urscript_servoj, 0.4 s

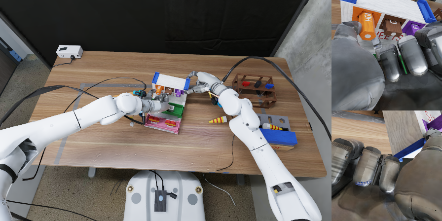R joints -34 -36 -27 -97 -22 -18 24, 658 -108 144, 11 49 -86, -98 22 0, 64, tips -70 -129 231, -69 -207 231, -28 -145 132, -7 -147 129, 13 -153 122. L joints -12 48 90 -103 142 -28 18, 637 40 125, 98 -17 -11, -20 -85 -49, 21, tips -65 152 217, -66 183 218, -33 152 123, -12 153 120, 8 159 113. Camera 157 1 848, 46 0 -89, 1 -100 0
servoj([-0.5912, -0.6278, -0.4769, -1.6982, -0.3799, -0.3056, 0.4236]) # right
rq_move(82) # right
set_thumb([-0.070, -0.129, 0.231]) # right
set_index([-0.069, -0.207, 0.231]) # right
set_middle([-0.028, -0.145, 0.132]) # right
set_ring([-0.007, -0.147, 0.129]) # right
set_little([0.013, -0.153, 0.122]) # right
servoj([-0.2038, 0.8336, 1.5691, -1.8058, 2.4813, -0.4871, 0.3154]) # left
rq_move(199) # left
set_thumb([-0.065, 0.152, 0.217]) # left
set_index([-0.066, 0.183, 0.218]) # left
set_middle([-0.033, 0.152, 0.123]) # left
set_ring([-0.012, 0.153, 0.120]) # left
set_little([0.008, 0.159, 0.113]) # left

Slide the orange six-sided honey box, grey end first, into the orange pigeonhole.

servoj([-0.5885, -0.6287, -0.4777, -1.6933, -0.3811, -0.3053, 0.4250]) # right
rq_move(124) # right
servoj([-0.2087, 0.8054, 1.5680, -1.7588, 2.4854, -0.4759, 0.3317]) # left
rq_move(240) # left
